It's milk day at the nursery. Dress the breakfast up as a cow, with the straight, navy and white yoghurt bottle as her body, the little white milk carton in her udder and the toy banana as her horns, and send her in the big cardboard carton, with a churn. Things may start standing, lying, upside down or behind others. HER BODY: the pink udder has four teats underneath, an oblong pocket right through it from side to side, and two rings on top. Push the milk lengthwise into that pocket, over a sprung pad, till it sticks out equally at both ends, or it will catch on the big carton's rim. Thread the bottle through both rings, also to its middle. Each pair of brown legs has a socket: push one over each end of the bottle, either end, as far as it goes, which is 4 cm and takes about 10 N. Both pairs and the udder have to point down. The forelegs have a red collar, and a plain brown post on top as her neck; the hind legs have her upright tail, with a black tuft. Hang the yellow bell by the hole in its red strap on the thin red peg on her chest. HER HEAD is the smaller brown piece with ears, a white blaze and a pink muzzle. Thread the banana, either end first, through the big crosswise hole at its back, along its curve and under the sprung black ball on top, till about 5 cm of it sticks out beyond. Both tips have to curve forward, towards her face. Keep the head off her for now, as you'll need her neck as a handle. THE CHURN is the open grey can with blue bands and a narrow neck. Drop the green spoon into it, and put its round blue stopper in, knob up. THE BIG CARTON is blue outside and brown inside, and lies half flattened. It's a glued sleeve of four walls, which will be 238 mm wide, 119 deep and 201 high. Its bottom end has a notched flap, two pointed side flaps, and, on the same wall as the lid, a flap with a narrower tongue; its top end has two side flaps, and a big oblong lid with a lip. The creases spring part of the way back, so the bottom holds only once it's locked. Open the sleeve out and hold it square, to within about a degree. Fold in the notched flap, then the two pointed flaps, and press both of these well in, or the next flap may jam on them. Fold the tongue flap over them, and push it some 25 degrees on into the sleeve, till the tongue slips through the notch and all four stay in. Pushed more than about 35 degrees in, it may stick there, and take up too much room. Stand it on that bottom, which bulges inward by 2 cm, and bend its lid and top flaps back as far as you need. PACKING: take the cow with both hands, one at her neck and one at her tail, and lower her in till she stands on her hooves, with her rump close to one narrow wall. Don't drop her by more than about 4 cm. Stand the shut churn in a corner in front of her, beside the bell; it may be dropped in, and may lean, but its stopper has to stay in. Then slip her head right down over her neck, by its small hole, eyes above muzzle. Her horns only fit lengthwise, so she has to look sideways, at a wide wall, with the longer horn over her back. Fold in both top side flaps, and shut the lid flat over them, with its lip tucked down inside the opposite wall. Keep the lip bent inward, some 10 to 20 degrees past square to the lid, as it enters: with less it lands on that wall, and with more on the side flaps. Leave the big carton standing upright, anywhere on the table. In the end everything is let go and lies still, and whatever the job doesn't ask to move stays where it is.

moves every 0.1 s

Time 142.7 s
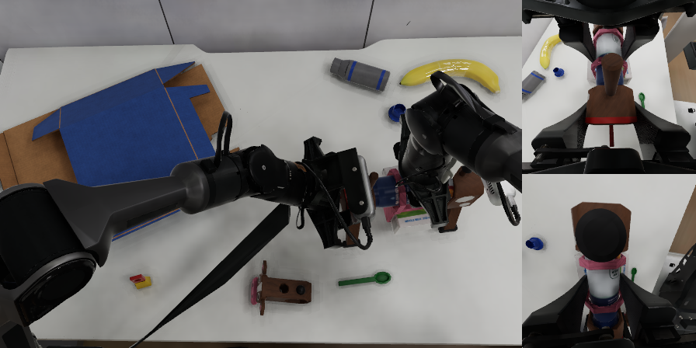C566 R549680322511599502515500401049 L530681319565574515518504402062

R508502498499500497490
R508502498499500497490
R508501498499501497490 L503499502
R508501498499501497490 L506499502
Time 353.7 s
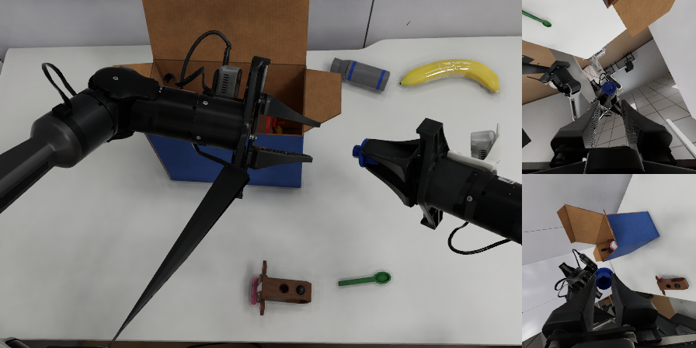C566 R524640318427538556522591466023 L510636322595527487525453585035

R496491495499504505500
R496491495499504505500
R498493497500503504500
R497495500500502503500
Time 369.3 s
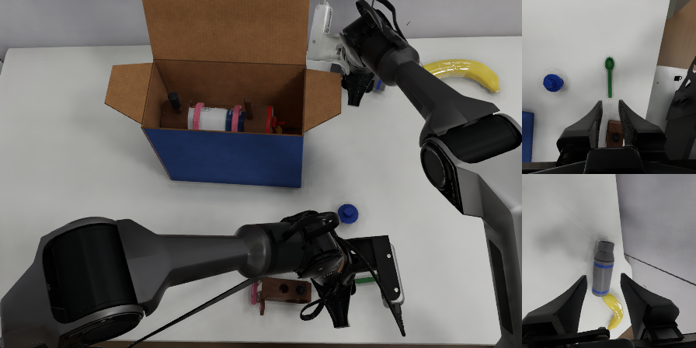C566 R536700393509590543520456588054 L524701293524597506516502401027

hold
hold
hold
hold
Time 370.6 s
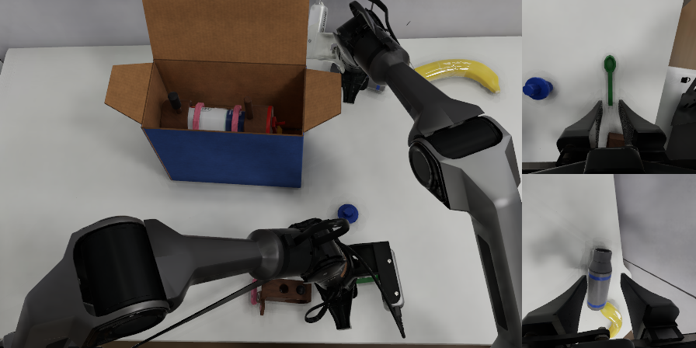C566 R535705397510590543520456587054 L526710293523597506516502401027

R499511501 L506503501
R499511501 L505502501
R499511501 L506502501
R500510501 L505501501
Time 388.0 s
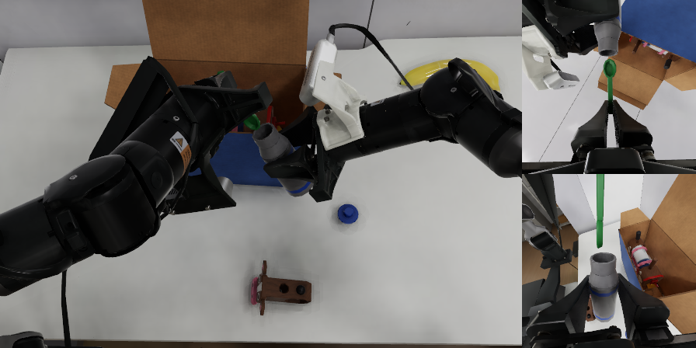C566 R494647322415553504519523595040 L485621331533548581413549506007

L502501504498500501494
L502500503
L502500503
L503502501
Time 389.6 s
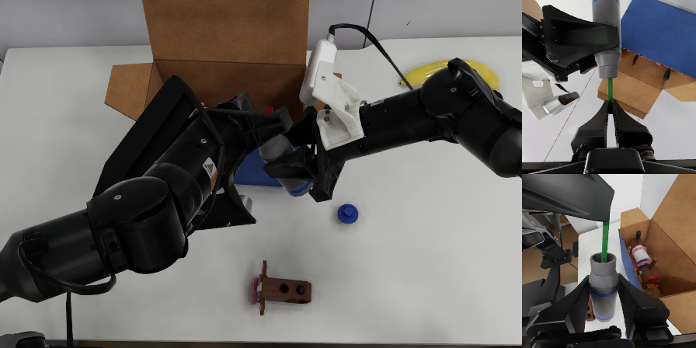C566 R494648322415553504519523595040 L489629329532550581412548505007

L505507496
L506508496
L506509496
L505508496
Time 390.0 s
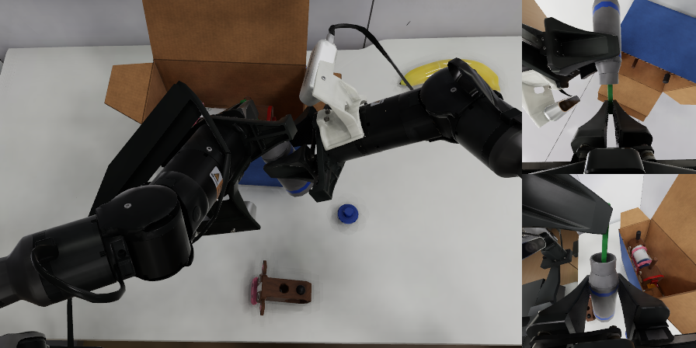C566 R494647322415553504519523595040 L490631328532549581412548505007

L504506497
L503503498
L502502499
L502502499
L502502499
L502502499
L502502499
L502502499
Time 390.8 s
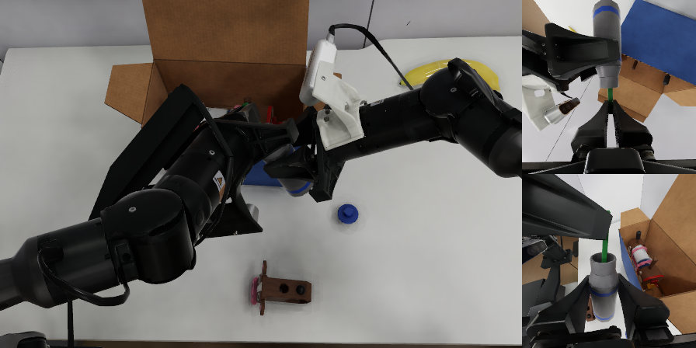C566 R494647322415553504519523595040 L491632328532549581412548505007

L502501499
hold
hold
hold
L500500500499500500516
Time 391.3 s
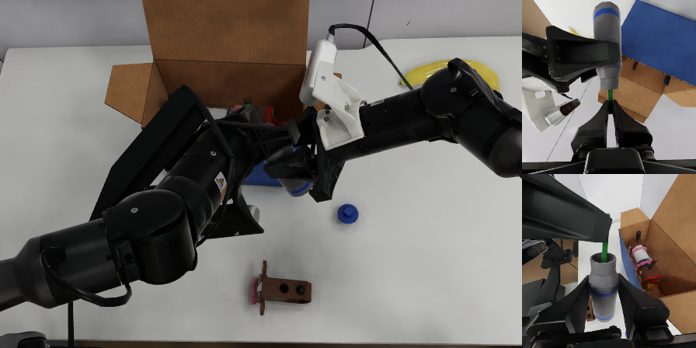C566 R494647322415553504519523595040 L491633328532550581412548505007

L500500500499500500516
L500499500500500500512
hold
hold
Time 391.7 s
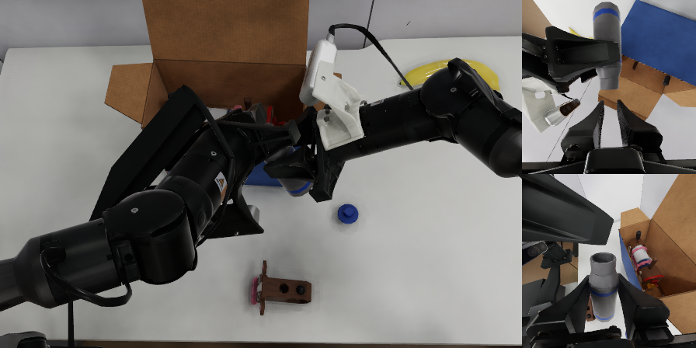C566 R494647322415553504519523595040 L491633328532550581412548505022

hold
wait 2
L497494491
L493489482499499499500
R511496502503502500490 L488495482495495495515
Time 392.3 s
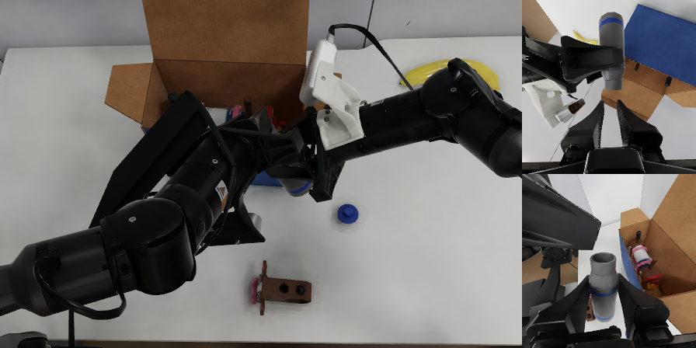C566 R494647322415553504519523595040 L492631324534550580413549507025

R521492505505505500490 L482503488491490491515
R529490507507507499490 L480512493487486487508
R532491507508508499490 L480518494486485486500
R533494507508508498490 L480519496485484485500
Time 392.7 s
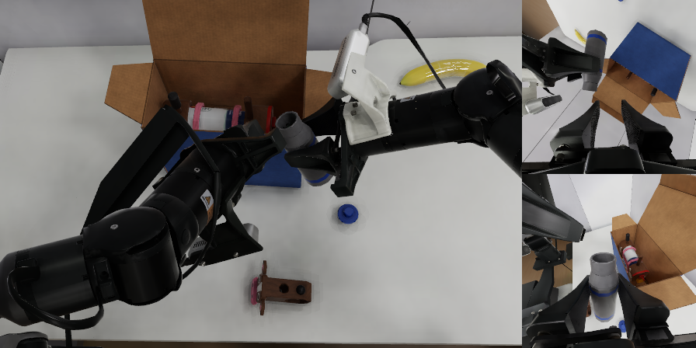C566 R501644325415552513525518595040 L489633321532554578419558493036

R534497508508509497490 L480519497486483485500
R535500509507509497490 L481518496486483484500
R535502511507510496490 L482518496486483484500
R535504512506510496490 L484517496486483484500
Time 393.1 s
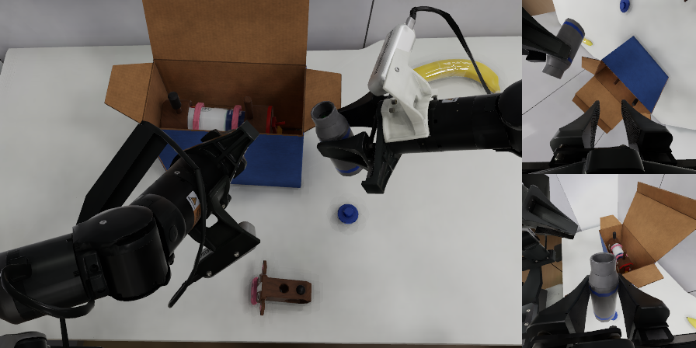C566 R513642328418551526535509593040 L484640319527562574434568467036

R534505513506510495490 L486517495486483484500
R534507514505510495490 L489516494487483484500
R534509515505510495490 L489515494487483484500
R534511515504510494490 L490514495488482484500
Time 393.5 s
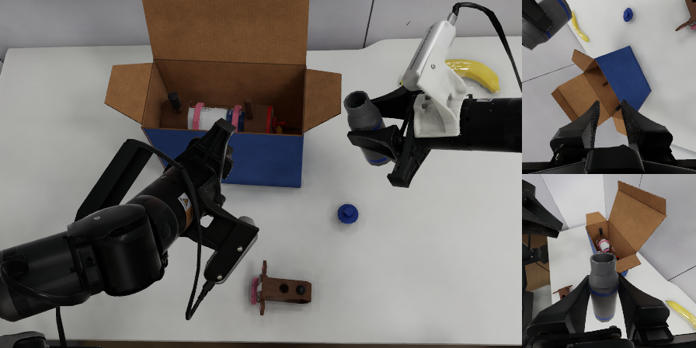C566 R524643332423552536545503589040 L481645318524568569453570447036

R534512515503510494490 L491514495488482484500
R523509511502507496490 L492514495488482484500
R513506505501504497490 L493514495488482484500
R506505501 L494513495488481484500
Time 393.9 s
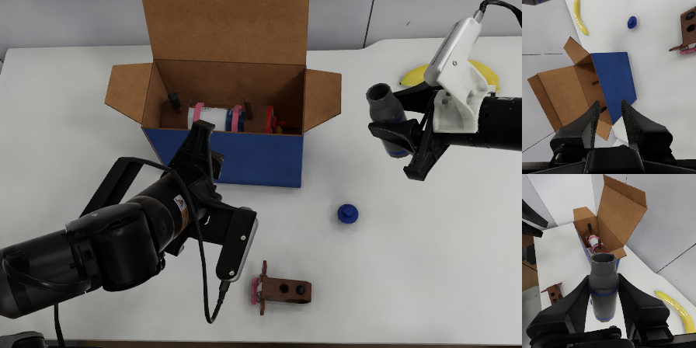C566 R530644336427554543550500586040 L479649317521573565475568431036

R504504500 L495513495489481484500
R504504500 L496513495489481484500
R504504500 L496513496489480485500
R504504500 L498512497489480485500
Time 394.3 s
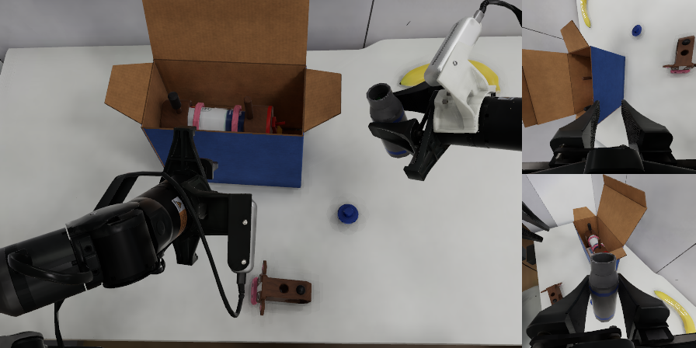C566 R530644336427554543550500586040 L478652316520576561498563422036

R504504500 L499513497489480485500
R503504500 L500515497489480486500
R502503500 L501516497489480487500
L503515498490479487500
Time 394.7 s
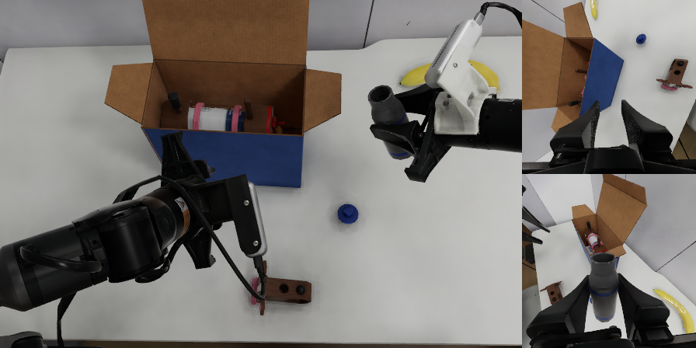C566 R531645335428555543551500586040 L479655315519580557524553418036

L504515499490479487500
L506515500490478487500
L507515501490478487500
L510515502491478487500
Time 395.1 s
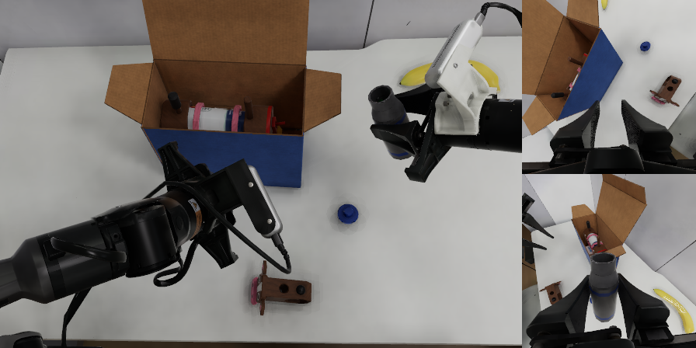C566 R531645336428555543551499586040 L481661316516584553551539423036

L513513503492478487500
L517513505493478486500
L520513506493478486500
L526515508494478486500
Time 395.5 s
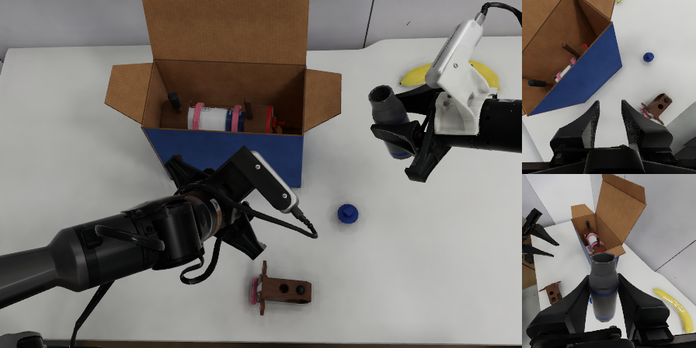C566 R531645336428555543551499586040 L485666317514586549573525436036

L530516509495478487500
L535518509496480488500
L538519509498482489500
L535516508499486491500
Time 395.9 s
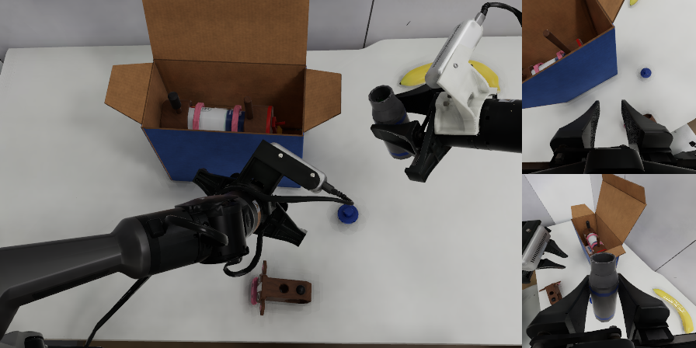C566 R531645336428555543551499586040 L495674320512587548587514453036

L535517506500489492500
L536518505501491493500
L539520505501492493500
L528513504501494495500
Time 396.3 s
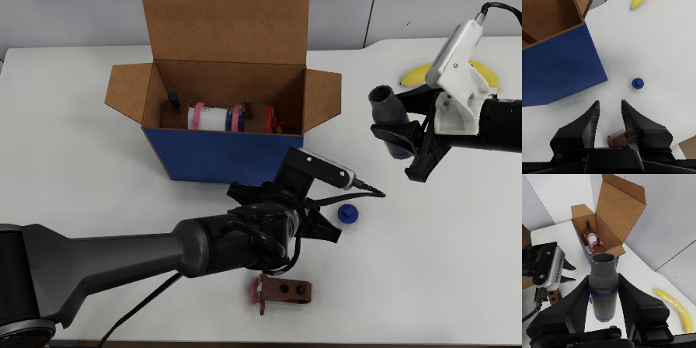C566 R531645336428555543551499586040 L506681321512586549592508463036

L528513503502496495500
L530516501502497495500
L534519500503497495500
L528514500502498496500
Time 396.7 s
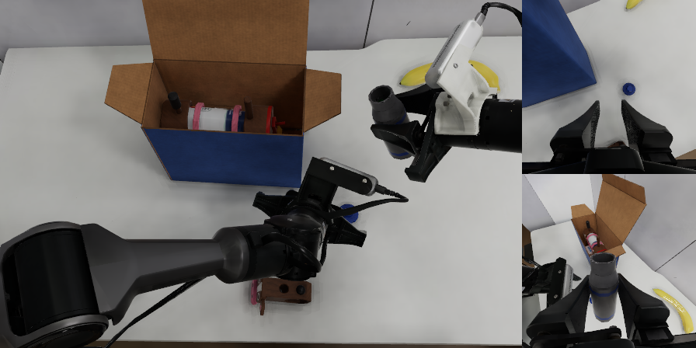C566 R531645336428555543551499586040 L514688321513585551594506466036

L524511500502499496500
L521509500502499497500
L519508500502500497500
L517507500502500498500
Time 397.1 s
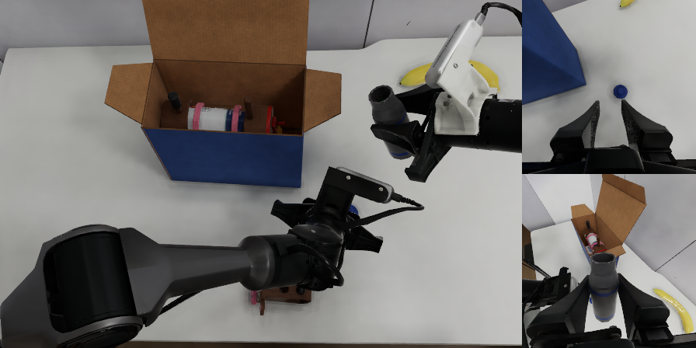C566 R531645336428555543551499586040 L520692321514584552594504467036

L514505500
L512503500
L510502500502500498500
L509502501
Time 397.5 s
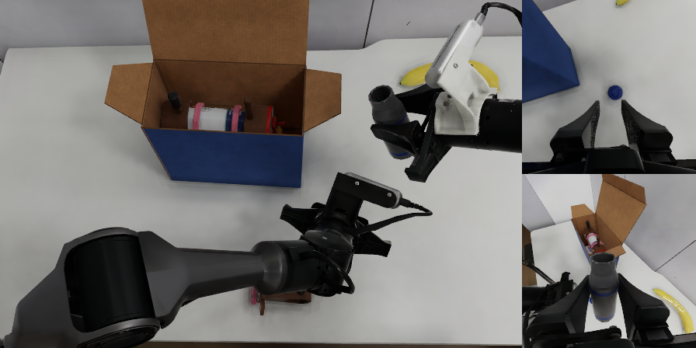C566 R531645336428555543551499586040 L524695320515584553594504467036

L509501501
L510501501
L508499501
L505498501
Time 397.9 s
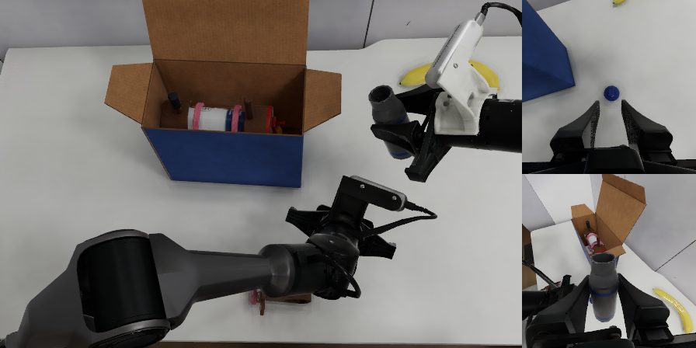C566 R531645336429555543551499586040 L526697320516583553594503467036

L503497502
L502496502
L503496502
L503496502
L502496502
L502496502
L502496501
L502496501
L502496502
L502496502
L502496502
L502496502
L503501505
L504506508
L504511511
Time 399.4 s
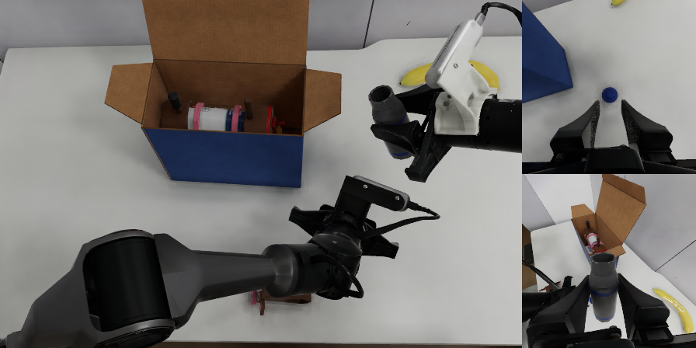C566 R531645336429555543551499586040 L527698320516583554594503467036

L503513513
L503511513
L503509511
L502507510
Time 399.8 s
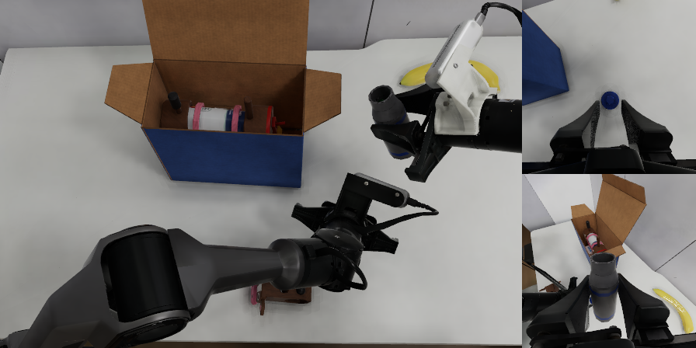C566 R531645336429555543551499586040 L528702323516583554594503467036

L502506509
L502506508
L501505508
L501505508
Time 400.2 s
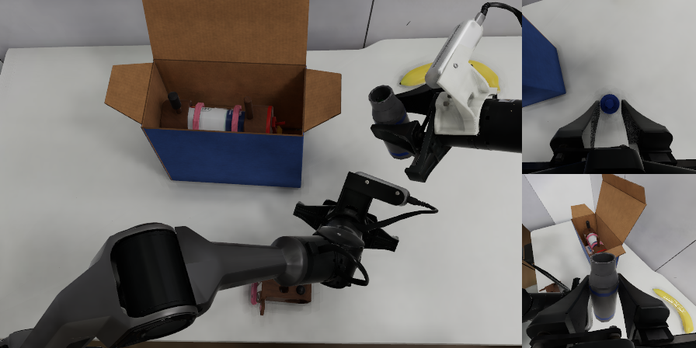C566 R531645336429555543551499586040 L529704325516583554594503467036

L501505508
L501503506500499499495
L500501505500499499495
L500499504500499499490
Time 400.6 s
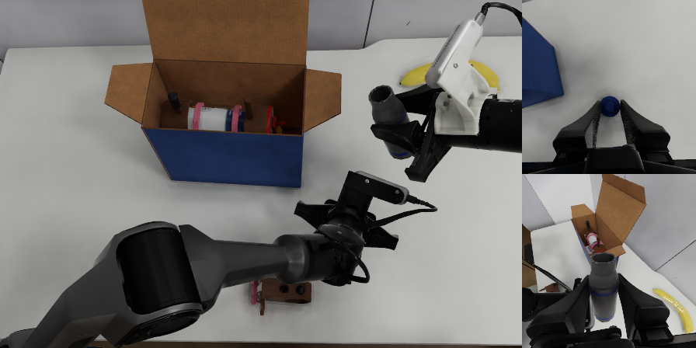C566 R531645336429555543551499586040 L529706326516583553594503467031

L500498504501499499490
L499499504501499499490
L499499503500499499490
L499500503500500500490
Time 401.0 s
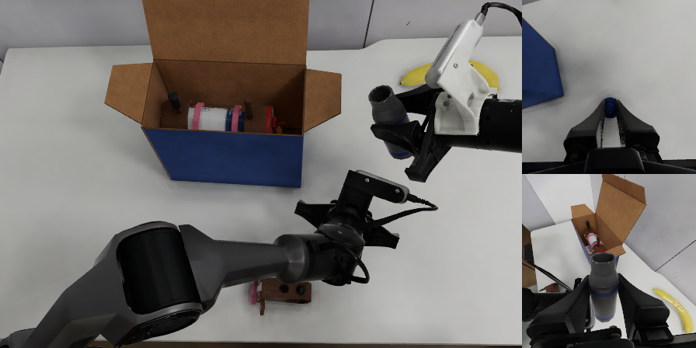C566 R531645336429555543551499586040 L529705326517582554594502467016

L498500503500500500492
L498500502500500500493
L498500502500500500495
L498500503500500500495
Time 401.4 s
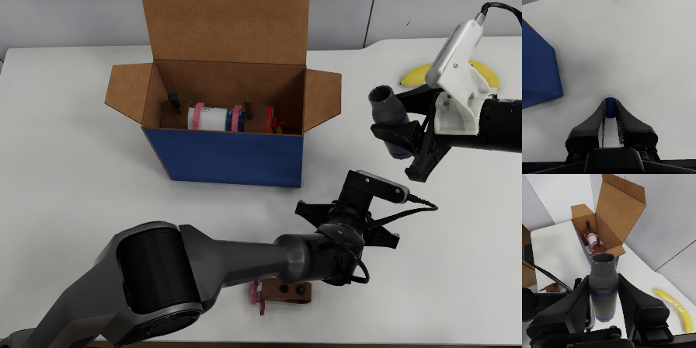C566 R531645336429555543551499586040 L530705326517582554594502467015

L498500503500499500505
L498500503
L498500503
L498500503
L498500503
L498500503
L498500502
L498500502
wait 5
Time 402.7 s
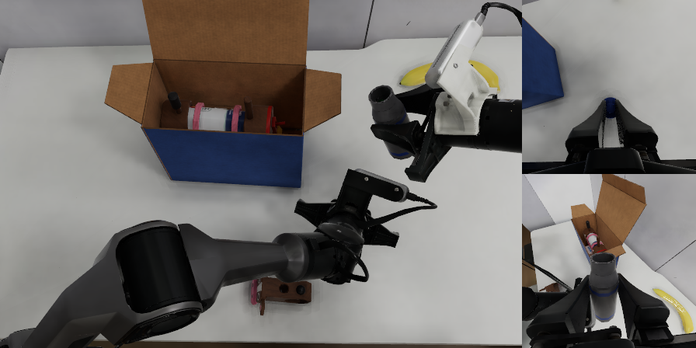C566 R531645336429555543551499586040 L529705326517582554595502467015

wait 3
L499488499
L499477498
L489468490500502499500
L477463482500503499500
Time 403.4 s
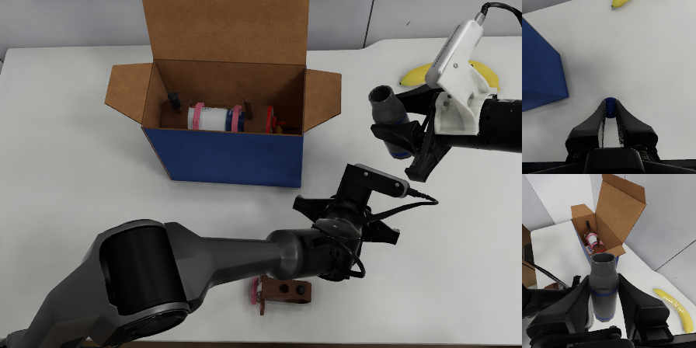C566 R531645336429555543551499586040 L528699326518582554594501466015

L469458474500506497500
L468454469501511494500
L475448471502516490500
L481445474502519487500
